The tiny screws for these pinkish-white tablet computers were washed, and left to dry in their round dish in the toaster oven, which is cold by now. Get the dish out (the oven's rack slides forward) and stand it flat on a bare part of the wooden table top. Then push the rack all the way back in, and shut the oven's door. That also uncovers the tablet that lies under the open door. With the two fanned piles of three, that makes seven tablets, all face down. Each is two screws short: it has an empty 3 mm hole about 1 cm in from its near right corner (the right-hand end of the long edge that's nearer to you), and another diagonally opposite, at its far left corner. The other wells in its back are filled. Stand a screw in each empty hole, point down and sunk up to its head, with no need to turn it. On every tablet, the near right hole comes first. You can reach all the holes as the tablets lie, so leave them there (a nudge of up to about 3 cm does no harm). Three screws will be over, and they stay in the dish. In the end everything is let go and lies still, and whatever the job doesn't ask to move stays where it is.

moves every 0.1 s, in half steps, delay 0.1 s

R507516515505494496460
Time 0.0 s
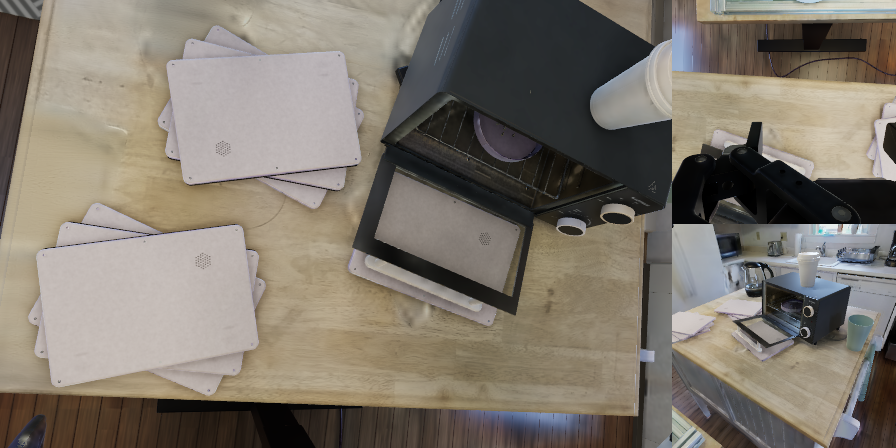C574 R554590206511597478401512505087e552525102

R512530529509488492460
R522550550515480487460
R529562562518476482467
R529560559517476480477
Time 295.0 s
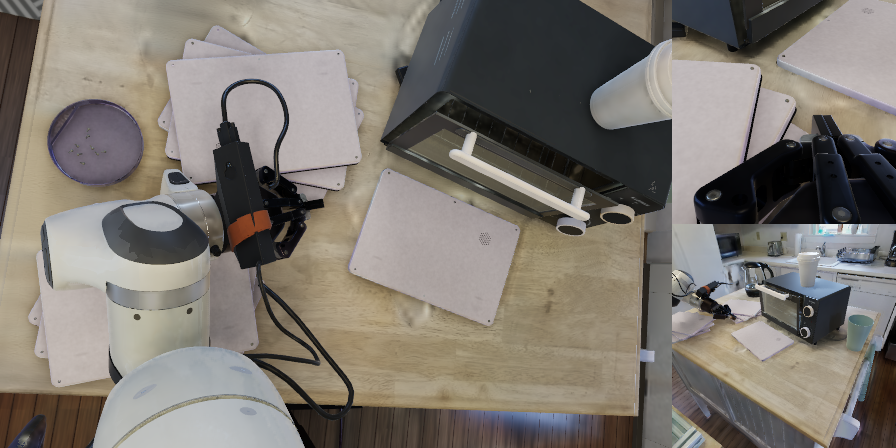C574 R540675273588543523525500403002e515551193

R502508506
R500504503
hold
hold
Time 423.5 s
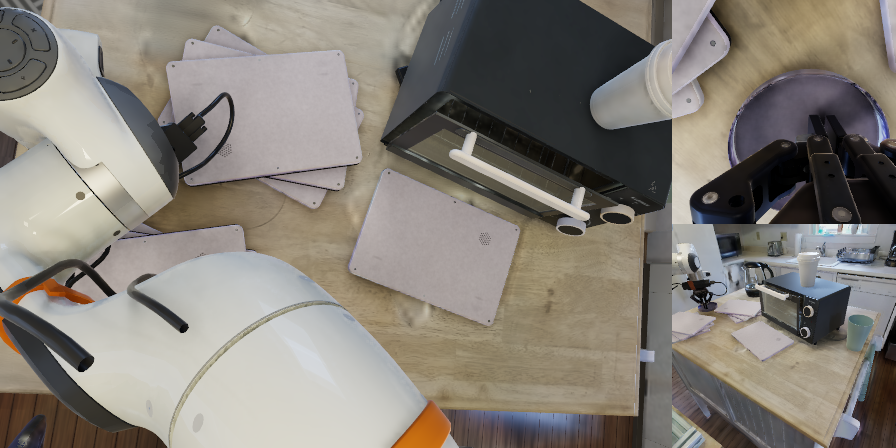C574 R466680287500600501431501427008e527555203

R503498497
R503500497
R503500497
R503502497
R502502496
R502502496
R502504496
R502504496
R502504496
R502504499
R500504500
R500504500
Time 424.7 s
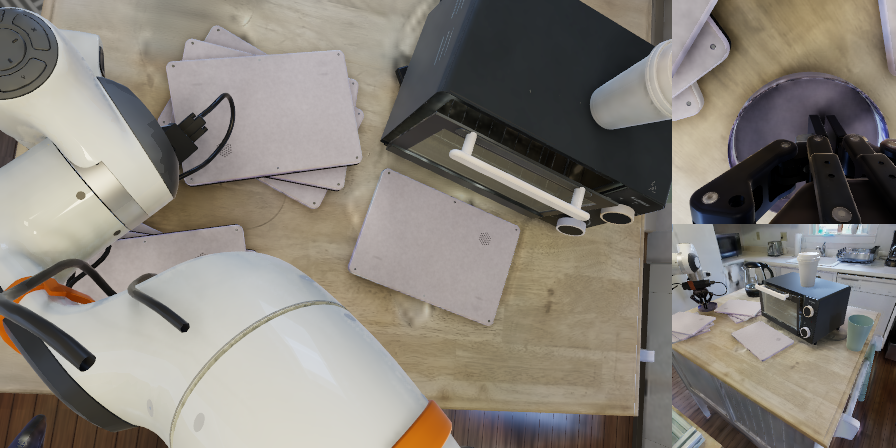C574 R466681286500600501431501427008e527555203

R500504500
R500506500
R500504500
R498504501
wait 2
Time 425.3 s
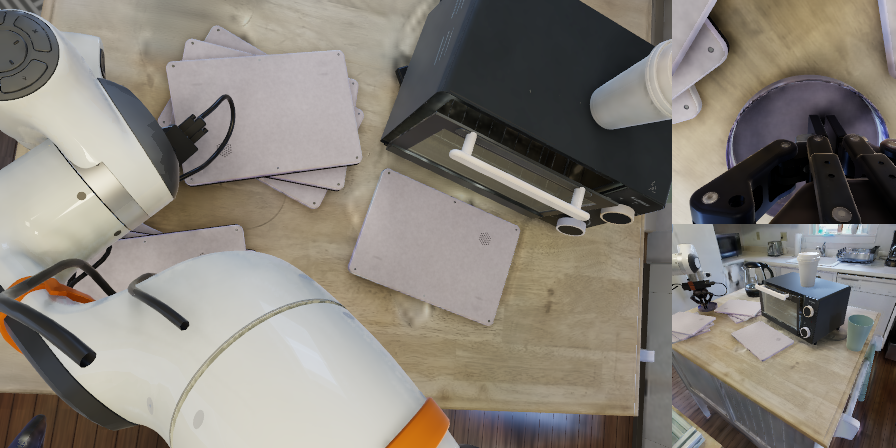C574 R466681286501600500431501427008e527556203

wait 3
R498496504
R498490504
R498490504
R497490503
R498492501
R500494500
R502496499
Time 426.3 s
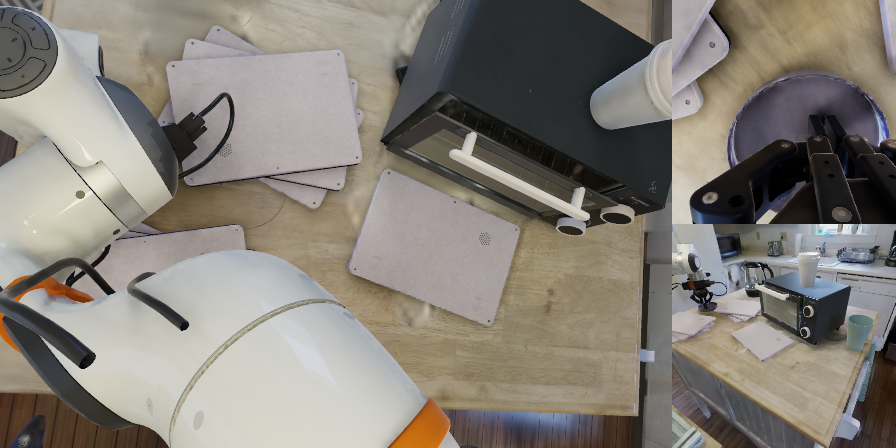C574 R466681287500600501431501427008e527556203

R502498499
R502500499
hold
R502502499
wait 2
R502504499
R502504499
R502504499
R502504499
R502506499
R502506499
R502506499
R502504499
hold
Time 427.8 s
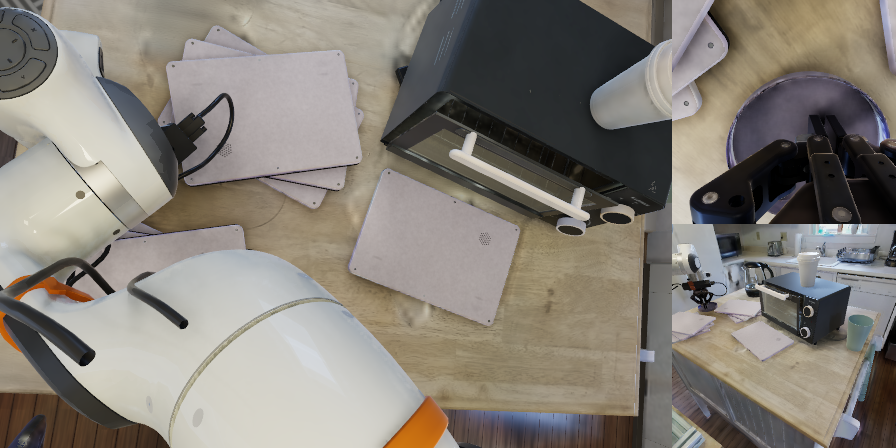C574 R466681286500600500431501427008e527556203

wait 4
R500502500501500502492
R500502500501500502492
R500502500501500502494
hold
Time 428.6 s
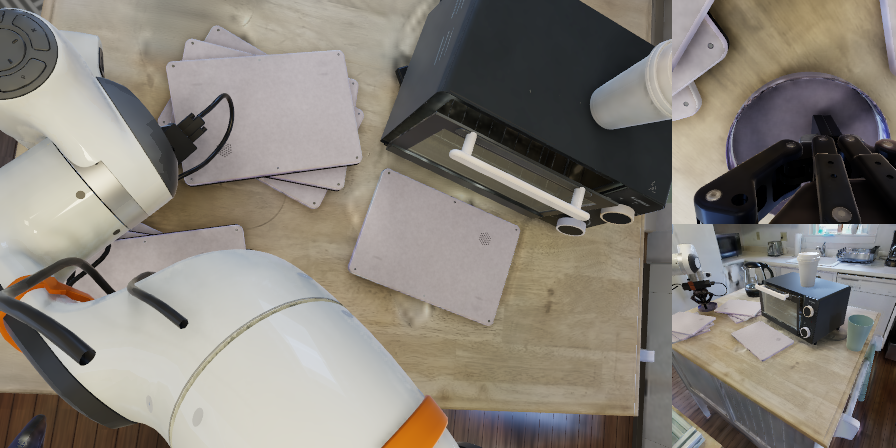C574 R466681286501600500431501427002e527556203

hold
hold
hold
hold
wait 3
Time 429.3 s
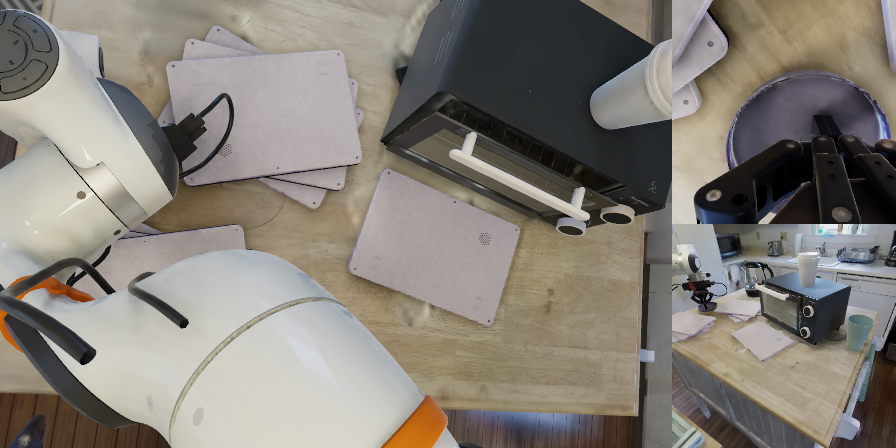C574 R465681287500600501431501427002e527556203

hold
hold
hold
R503476497
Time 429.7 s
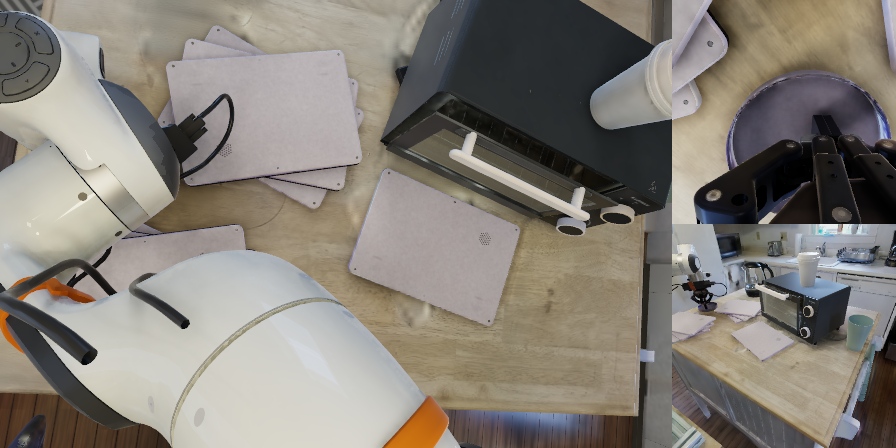C574 R465681287500600501431501427002e527555203

R503450497
R502422493495510504498
R499398490494518508498
R497410479486532515498
R497434469482542518498
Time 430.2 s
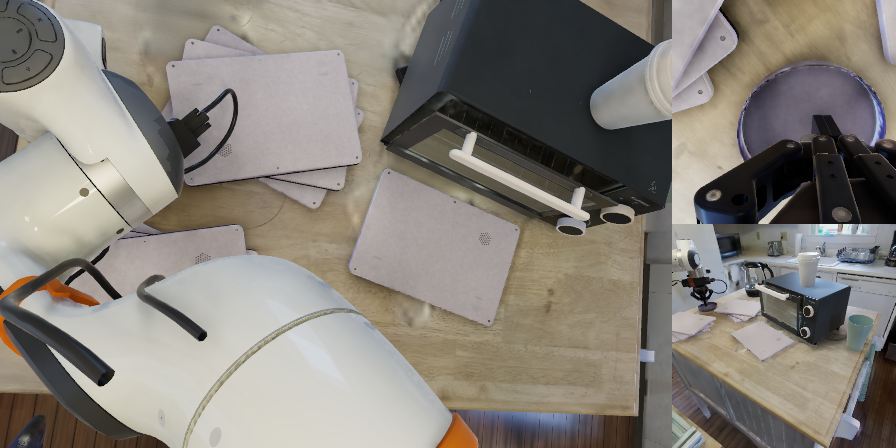C574 R466675288497600502429499430002e529553201

R496460464479546521498
R494476463474548522498
R491482465474550522498
R487480469474550522498
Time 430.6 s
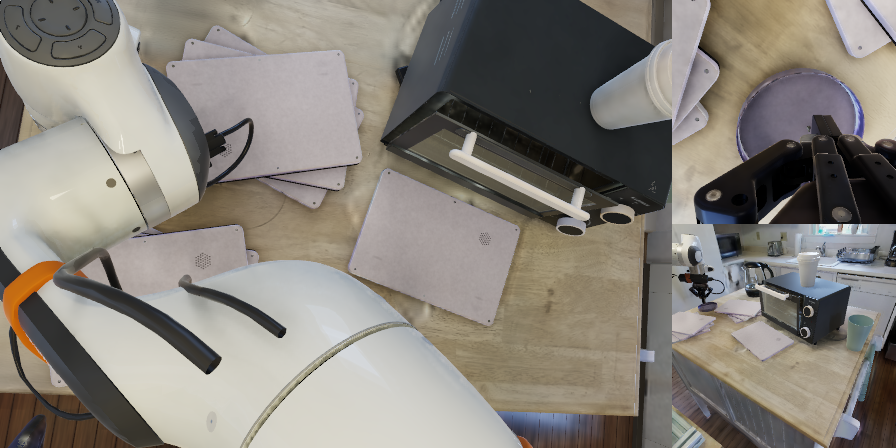C574 R466671285487599495416486447002e533549200

R484476472474550522498
R482474473474550522498
R481472474471550522498
R482472476471548522498
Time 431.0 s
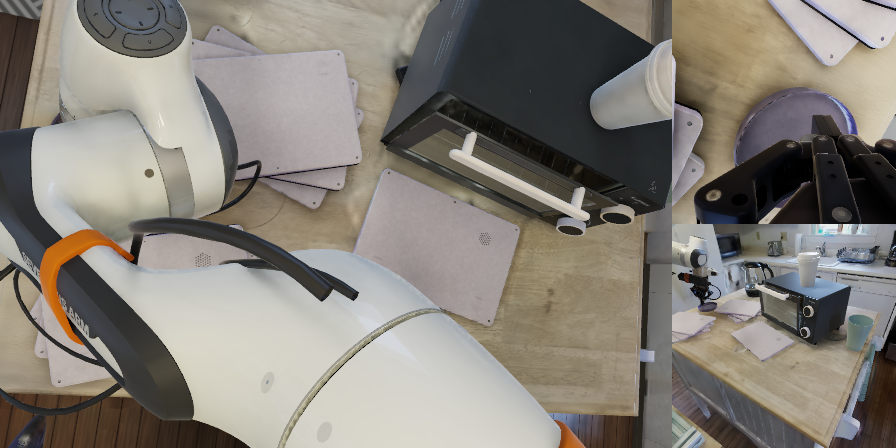C574 R466671282475596487408473471002e537549201

R480472477470548520498
R479474476469546519498
R479474476466546519498
R478474474463546518498
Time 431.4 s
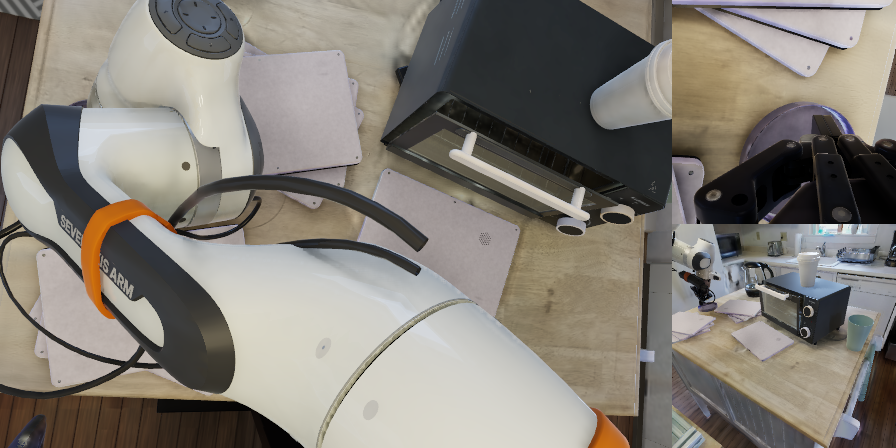C574 R466671279464592482407463496002e541549202

R478474474460544518498
R475474474459542520498
R474474475456540519498
R474474475456540519498
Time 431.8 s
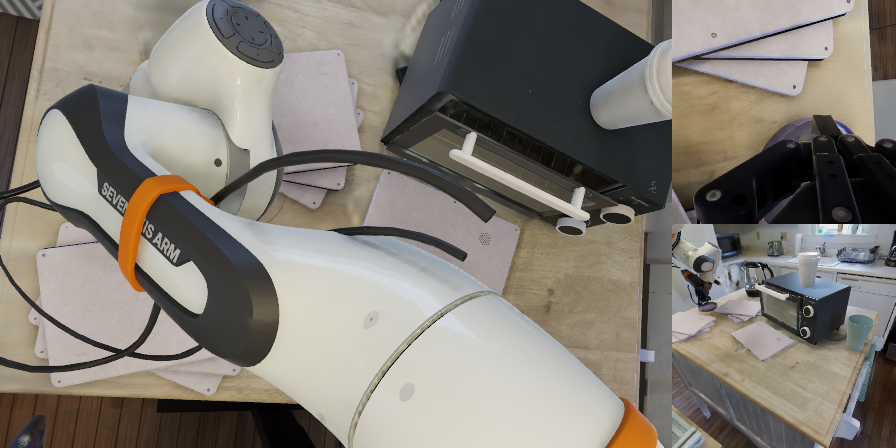C574 R466671276453586478412458523002e544549202

R473474478455538518498
R472472479453538519498
R472470479452536518498
R470470481450536519498
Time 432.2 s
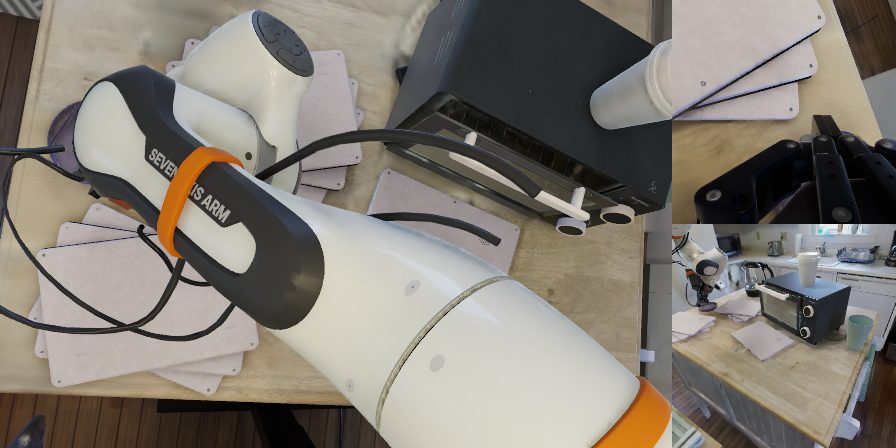C574 R466671273444578472421460547002e547551204

R472468482449534517498
R470468484449534517498
R470466486448532516498
R468464488446532517498
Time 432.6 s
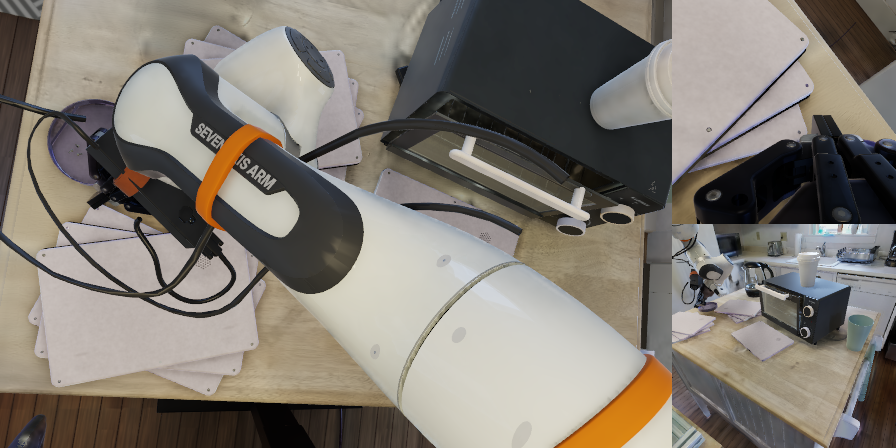C574 R466671270436570468432467565002e550552205

R468464490446530517498
R468462493446528517498
R469468498446526517498
R469474500449524517498
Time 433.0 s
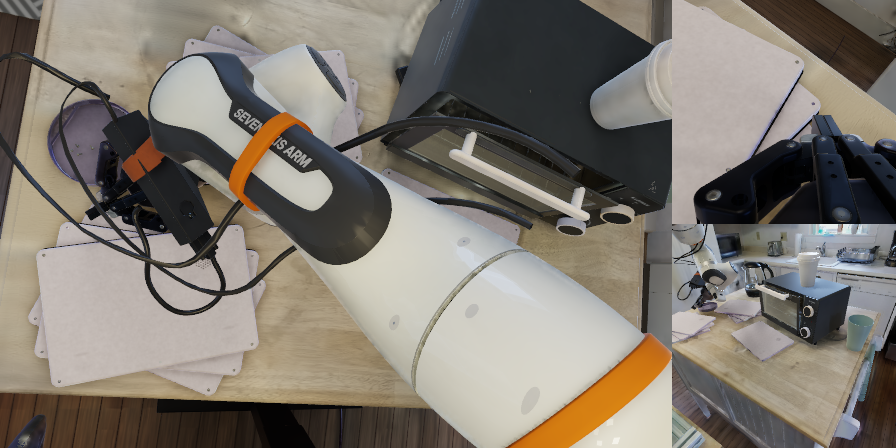C574 R465671266428558463445485582002e553555207

R468476506458518515498
R471478512470512515498
R470478518480508514498
R472476519488504513498
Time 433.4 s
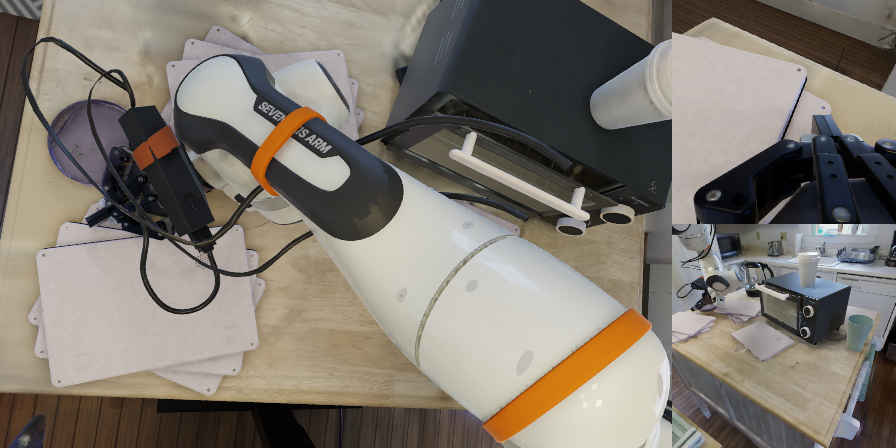C574 R465674264423550460453498588002e554559210

R472472519489502512498
R473470518492502512498
R473468518493502511498
R475466516493502511498
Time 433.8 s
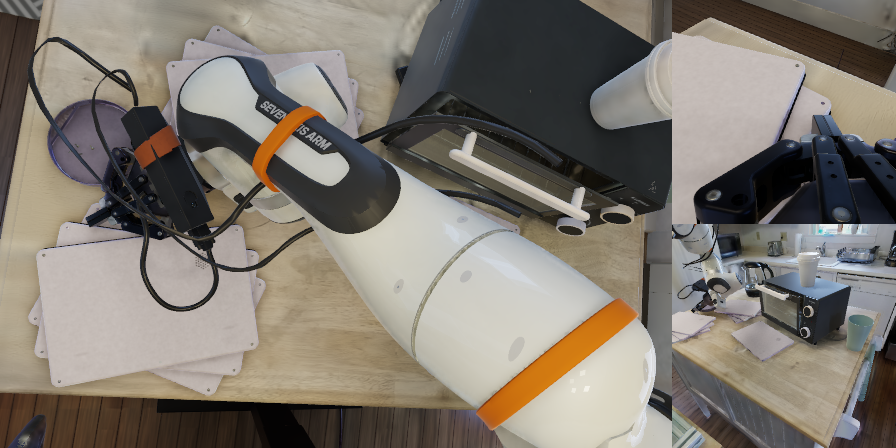C574 R464675264422549460454499589002e555561211

R475464516493502511498
R475464516493502511498
R476464518493502511498
R476464518493502511498
R479470515494502508498
R486482512495500507498
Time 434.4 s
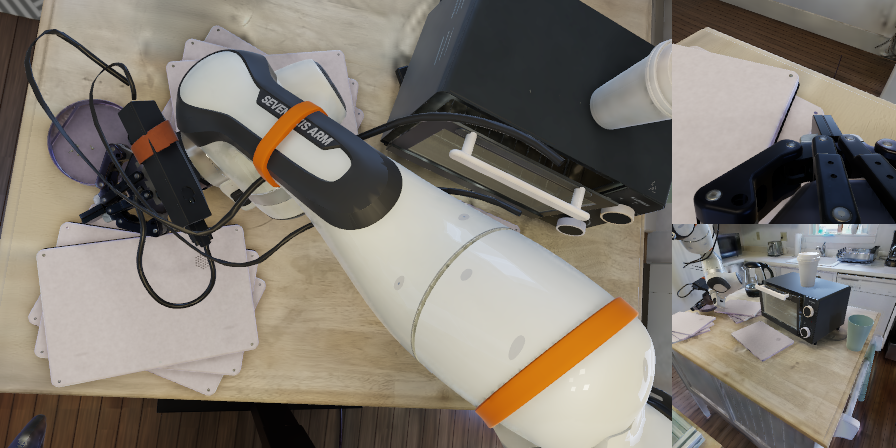C574 R463673265421546460454499589002e555562211

R492492507
R497500503
hold
hold
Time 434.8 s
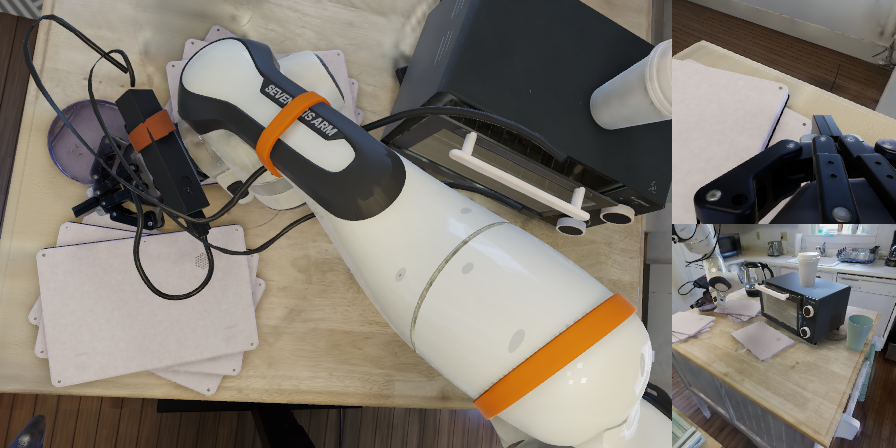C574 R461671266420543459454499589002e555563212

hold
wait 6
R490502488
R482506479
R475508474
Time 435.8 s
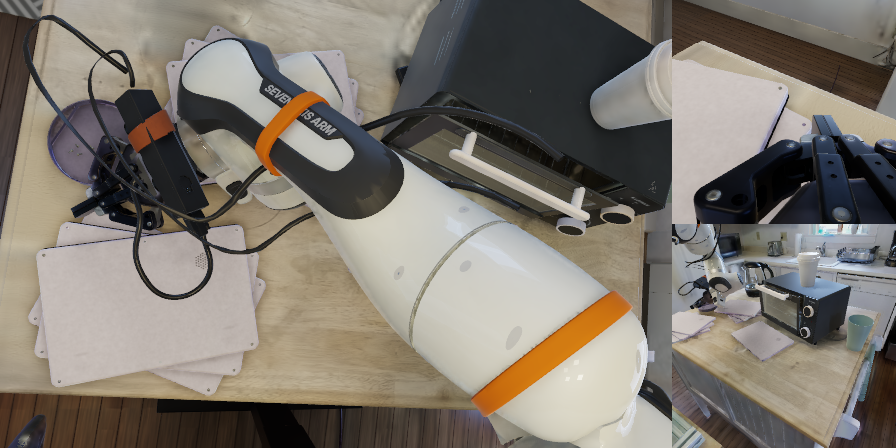C574 R461671266420543459454499589002e554564212

R477512473
R479516476
R484516482503504497498
R491516487505504496498
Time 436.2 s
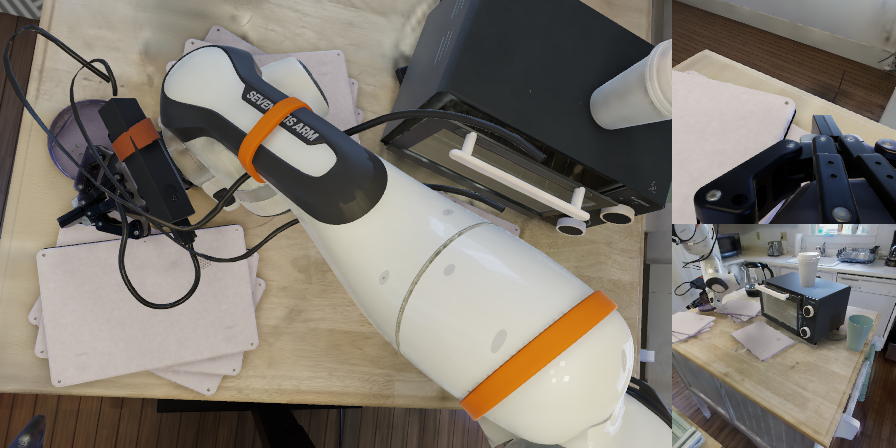C574 R457671263420542457453500588002e553564212

R495516491505504496498
R500516494505504496498
R502516496505504496498
R500514497505504496498
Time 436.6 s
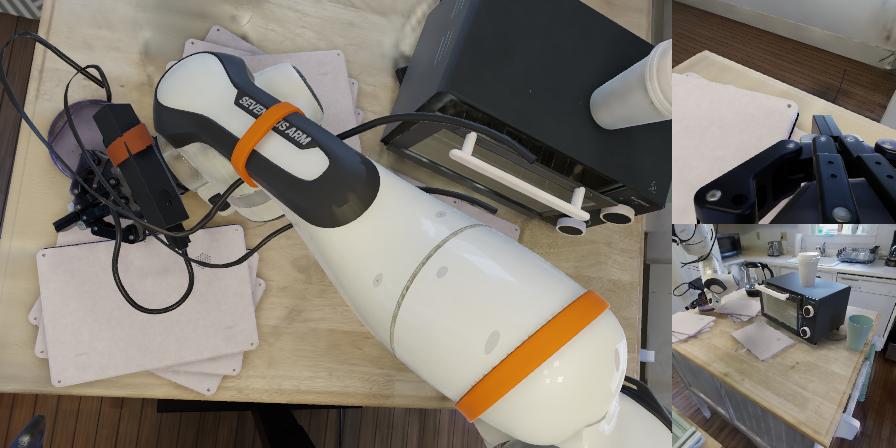C574 R456672262420542457453501588002e553564212

R500514497506504498498
R500512497
R500512497
R502512496
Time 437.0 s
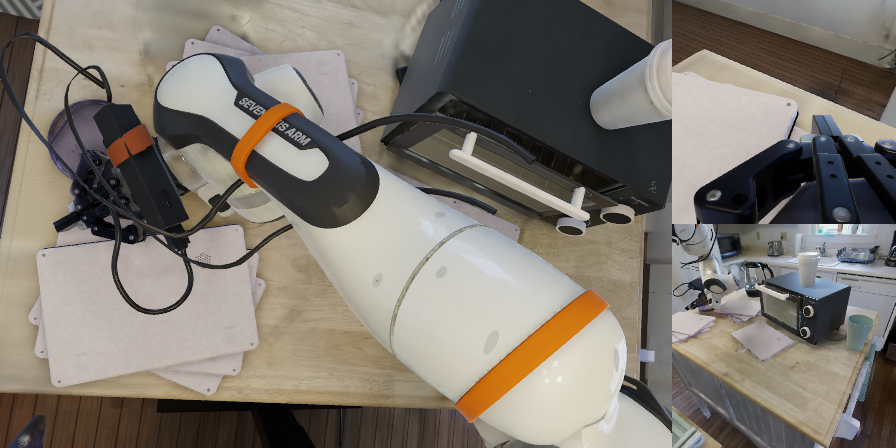C574 R456672262420543458454501589002e553564212

R502510496
R502504496
hold
R504498499
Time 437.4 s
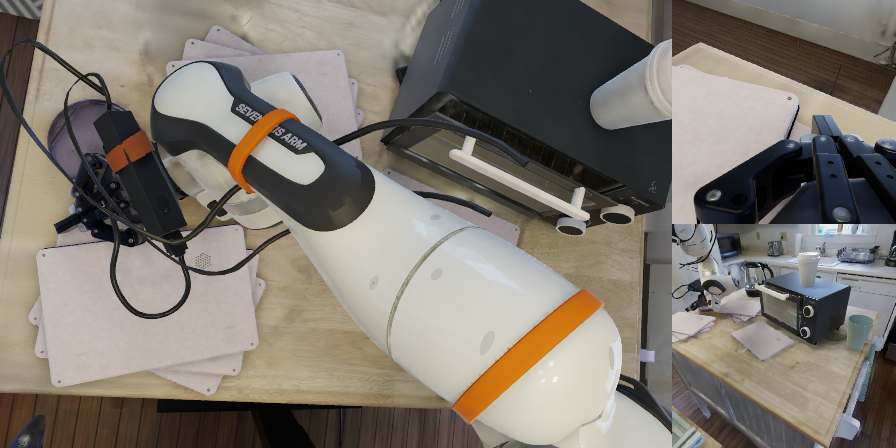C574 R456674261420544459455500589002e553564212

R503498500
hold
hold
hold
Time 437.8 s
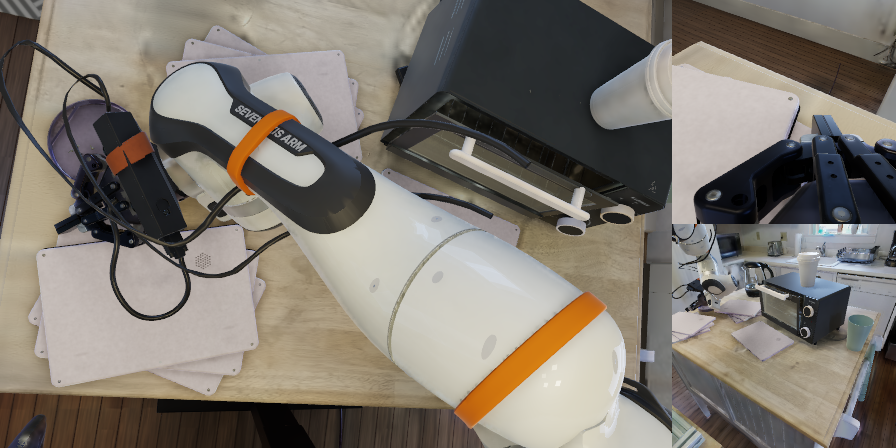C574 R456674261420544460455499589002e553563212

hold
R502502499
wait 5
R498502501
hold
hold
hold
R498504501
hold
hold
R498504501
R498504501
R498504501
R498504501
R500504503
R500504503
R500504503
R500504503
R500506503
R500504503
hold
hold
hold
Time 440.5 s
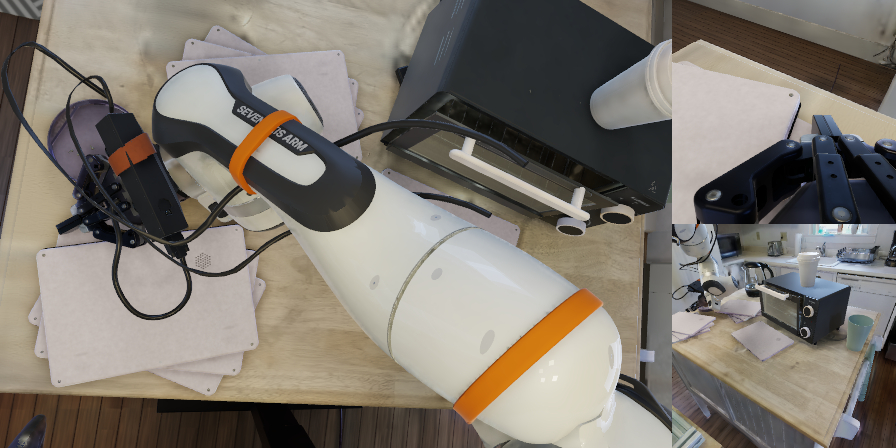C574 R456675261420544460455499589002e553564212

hold
hold
R501500502
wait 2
R501500502499498498514
R501500502499498498512
R503500500499498498510
R502500496
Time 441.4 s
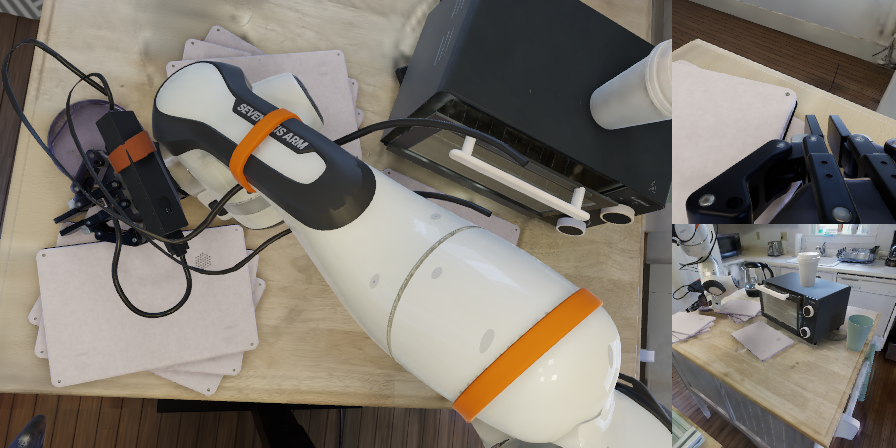C574 R456675262419544460455499589013e553564212

R502496493
R502494493
R509482498501498492500
R516470500505498485500
R528462505512500471500
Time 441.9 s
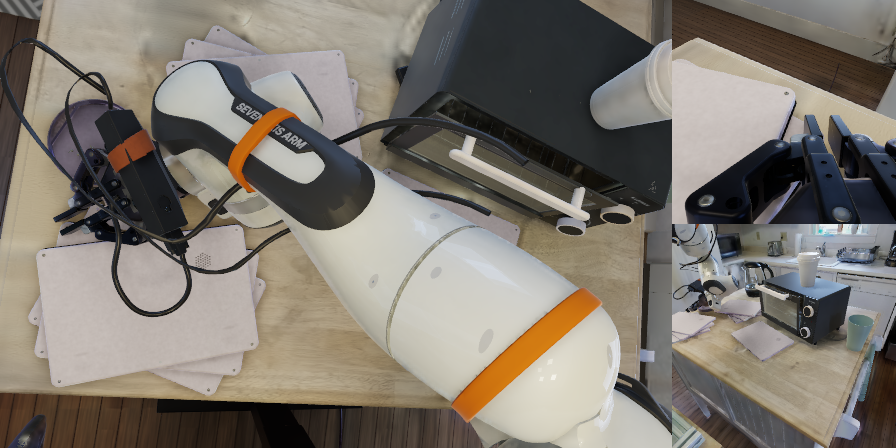C574 R456675262420545460455498589014e552563212

R539456512517500459500
R548456509522502449500
R551456504524502445500
R542466493519502457500
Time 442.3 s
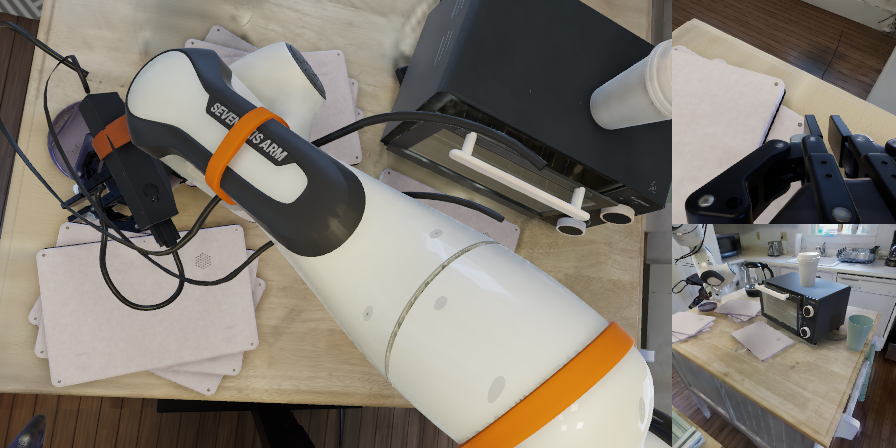C574 R459671267429560463453499588014e549556208

R534478484512504474500
R527492479505504485500
R526504481502504490500
R523508483500504494500
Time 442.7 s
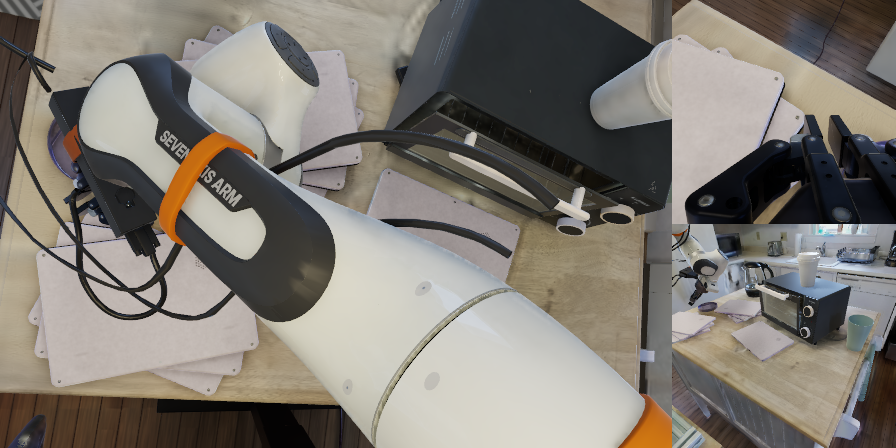C574 R462666268437570468453499588014e546548202

R518504484500502494500
R512498487
R508492491
R506492495
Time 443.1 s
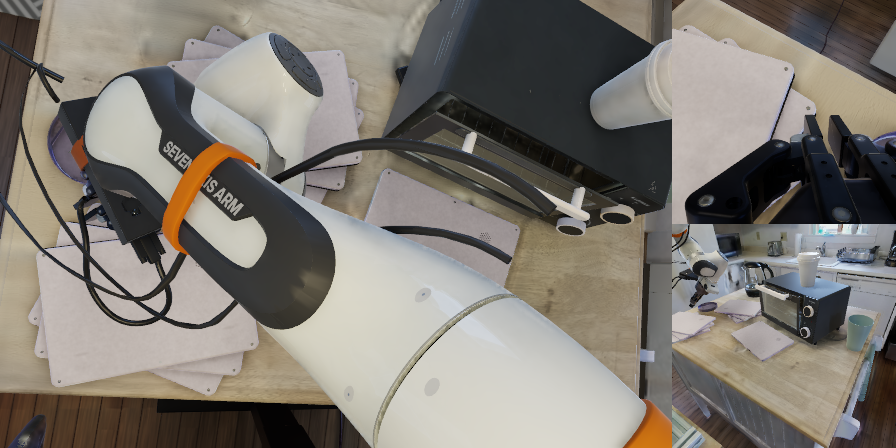C574 R463668266438571468454500589014e546548202

R503494497
hold
hold
R496502501
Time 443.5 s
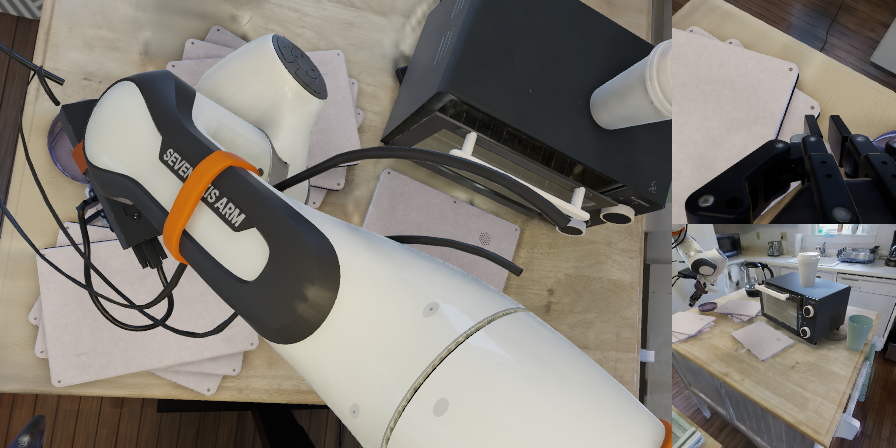C574 R465667265439572469454500589014e546546200

R496502501
R494502502
R494502502
R495502504
R497502503
R498504504
R498504504
R497504503
R497502503
R497500505
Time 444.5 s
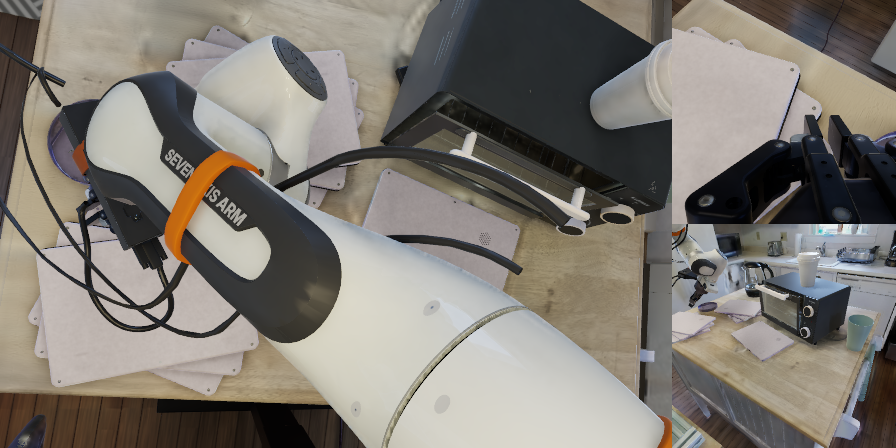C574 R465667265438572468454500589014e546546200

R497498505
R498498504
hold
hold
hold
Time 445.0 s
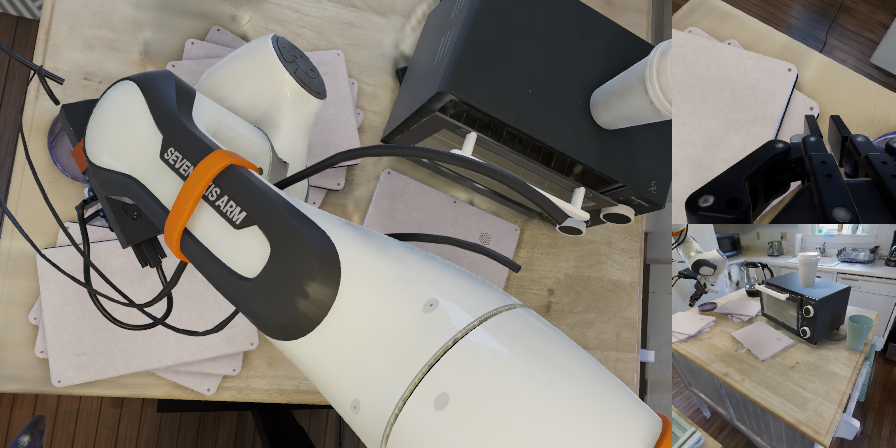C574 R464667265438572469454500589014e546546201

hold
R500492503507494499494
R499484508513488500494
R499484514524478498500
R499488517531470497500
R500492518537464494500
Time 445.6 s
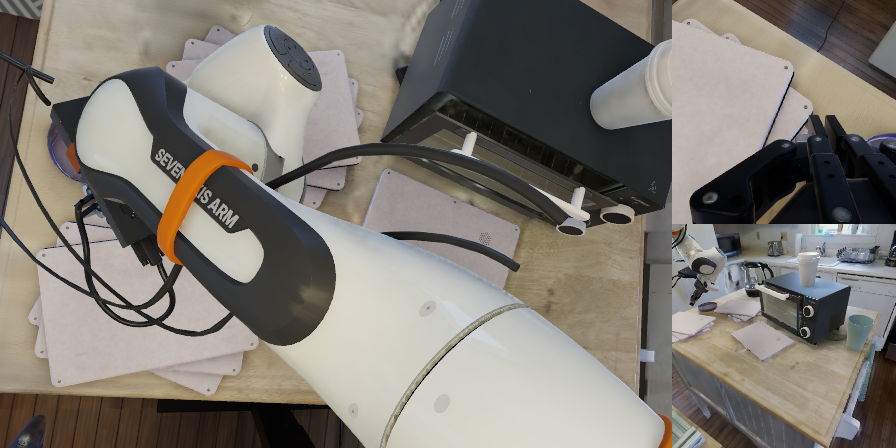C574 R464666267441574469449495586008e546546201

R500494518540460495500
R500494518540458495500
R502492517539458493500
R502492517536456493500
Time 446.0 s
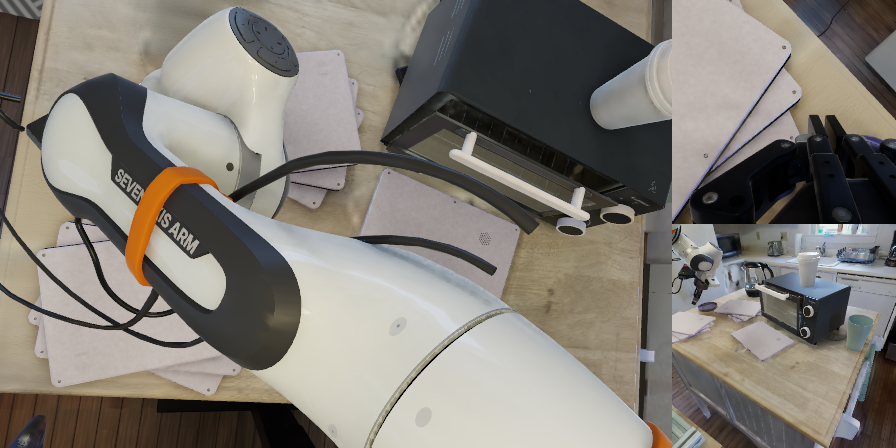C574 R463666271448581473434482573008e544546200

R503492519536456493500
R504492520535454491500
R506494519535454491500
R507494520533452490500
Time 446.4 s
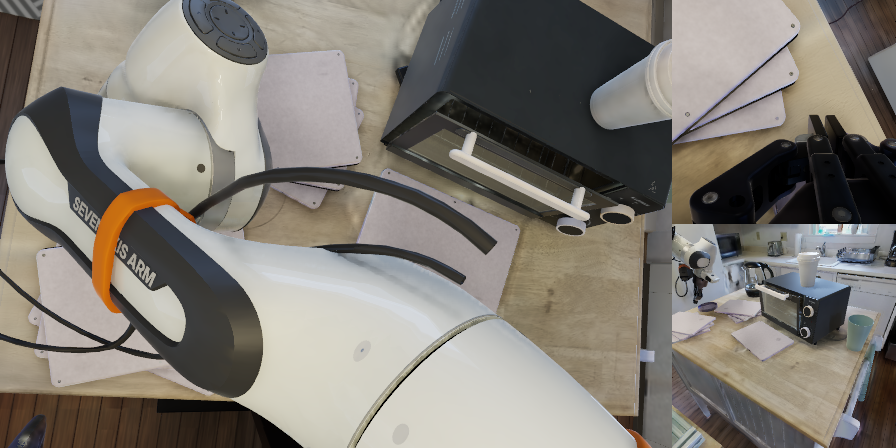C574 R463666274455586477421474556008e542546200

R507496520533452490500
R507496523532452488500
R507496523531450487500
R507498523528450487500
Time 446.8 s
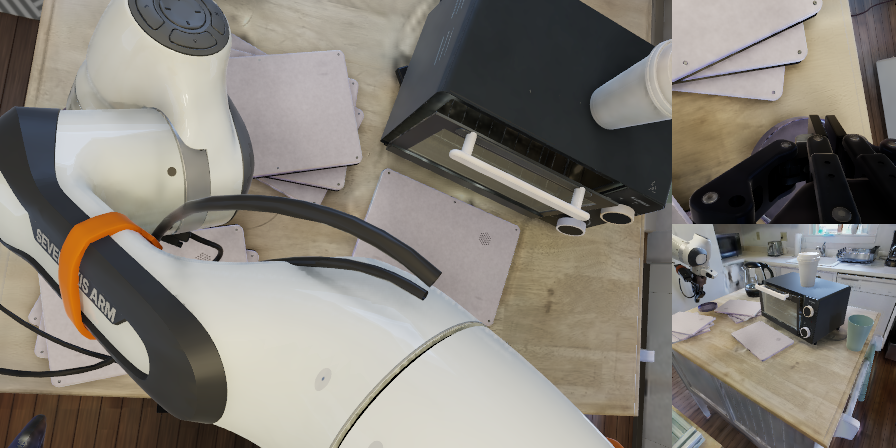C574 R463666277464591482410471532008e540546200

R504498523528450487500
R504500523525448486500
R504500526522448486500
R504502526522448486500
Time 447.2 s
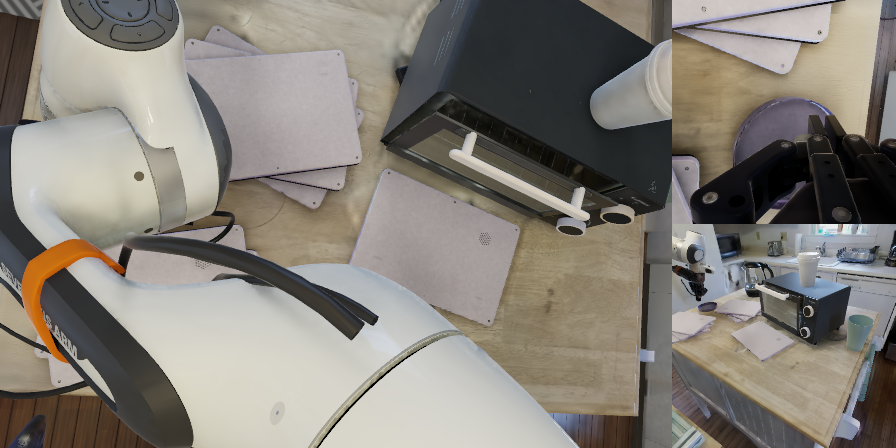C574 R463665280475596488403475503008e537547199

R504504526521446485500
R505504525517446483500
R504502523516446481500
R504502523514446480500
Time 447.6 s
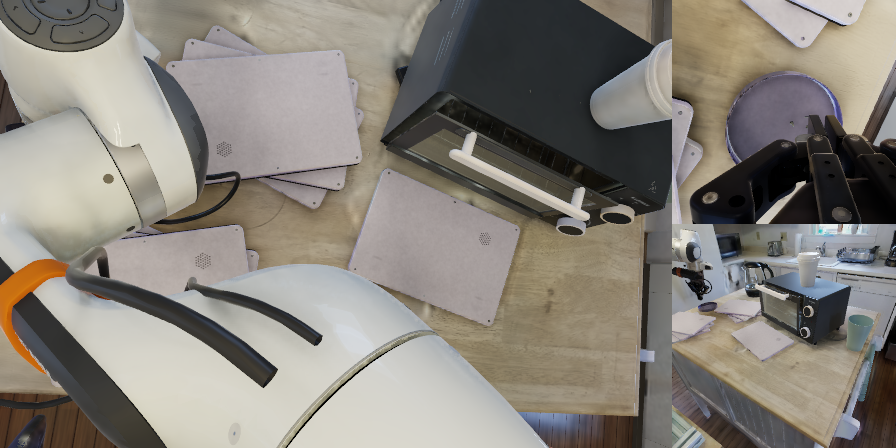C574 R462665284484599494404483477008e534548200

R505500522512448480500
R506500516507460484500
R506504513504466486500
R509510513504468486500
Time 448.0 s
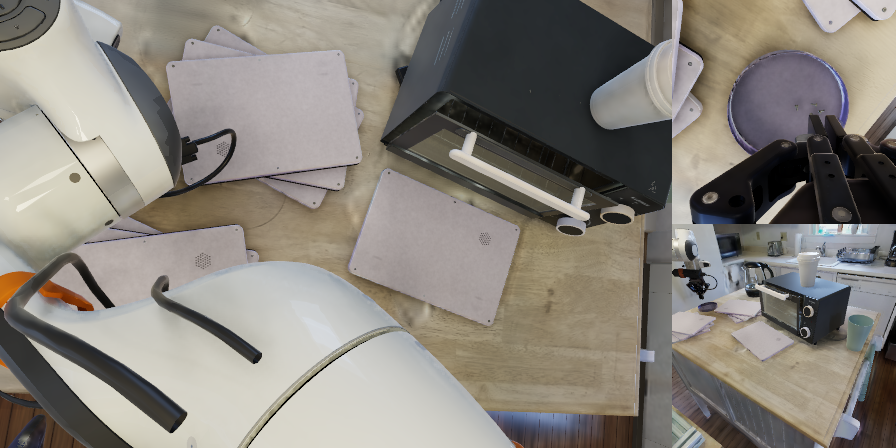C574 R462665287492600499410492457008e532550200

R509514513503466485500
R508514509504470486500
R505508506501478489500
R507504502499486493500
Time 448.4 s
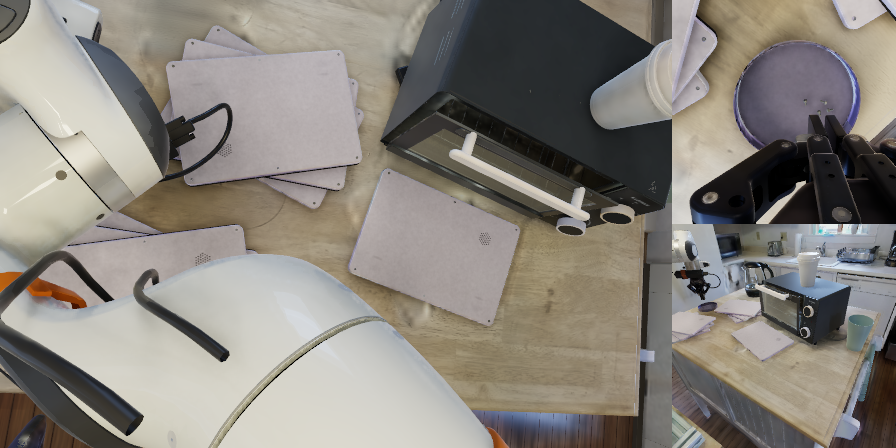C574 R462667289497600501417498445008e530552201

R508498501498490494500
R510498499498492494500
R510498499498492494500
R506498498499494496500
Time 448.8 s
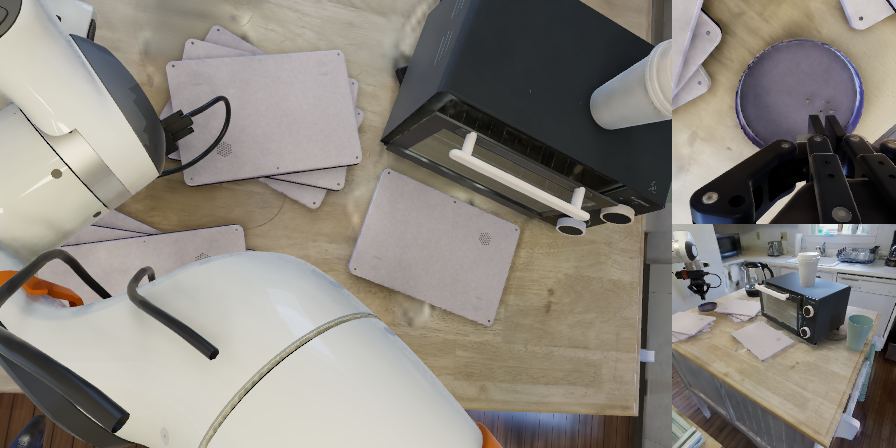C574 R462668290498600501419499442008e529553201

hold
hold
hold
hold
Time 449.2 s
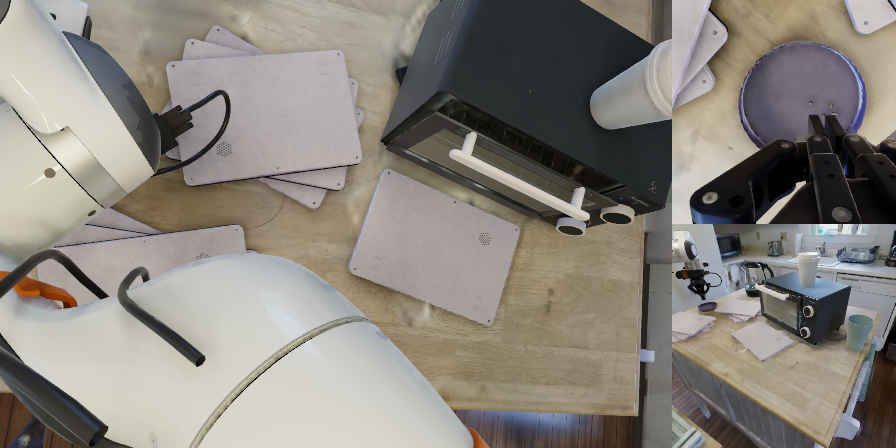C574 R463668289500600501420501440008e528553201

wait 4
R503520495
R505538490
R505552488
R505558488
R501550492
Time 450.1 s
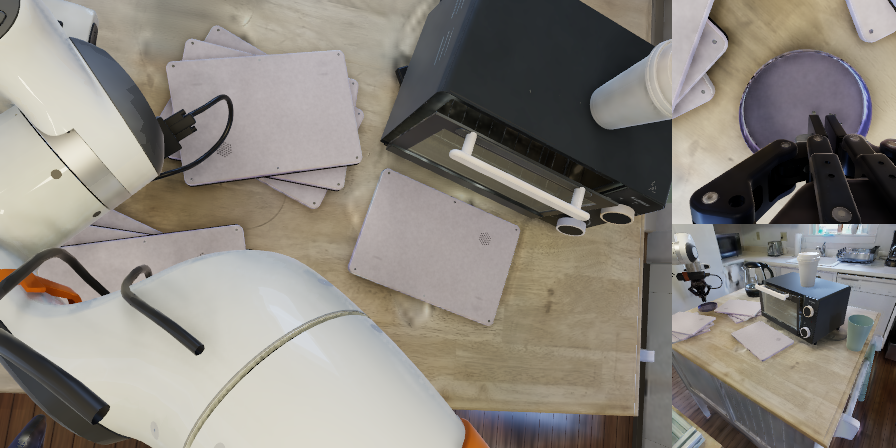C574 R464670289501600500420501440008e528553202

R499542496
R497534500
R496528501
R497524503
